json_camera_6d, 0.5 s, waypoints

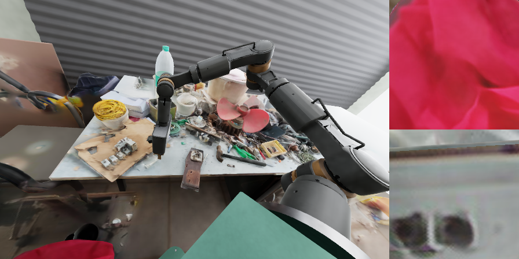R -144 91 574, -20 76 62, 1 -63 77, 63. L -696 610 405, -55 27 79, 71 -35 61, 72. Base. Head -42 45. Camera 511, 20 -75 -63
{"right": {"position": [-0.144, 0.091, 0.574], "rotation": [-0.980, -0.162, -0.118, 0.012, -0.634, 0.773], "gripper": 0.063}, "left": {"position": [-0.696, 0.610, 0.405], "rotation": [-0.443, -0.896, 0.003, 0.711, -0.350, 0.610], "gripper": 0.072}, "base": [0.000, 0.000, 0.000], "head": [-0.740, 0.780]}

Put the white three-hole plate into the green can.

{"right": {"position": [-0.169, -0.048, 0.650], "rotation": [-0.794, -0.603, 0.069, 0.470, -0.539, 0.699], "gripper": 0.058}, "left": {"position": [-0.696, 0.610, 0.405], "rotation": [-0.444, -0.896, 0.003, 0.711, -0.350, 0.610], "gripper": 0.072}, "base": [0.000, 0.000, 0.000], "head": [-0.739, 0.778]}
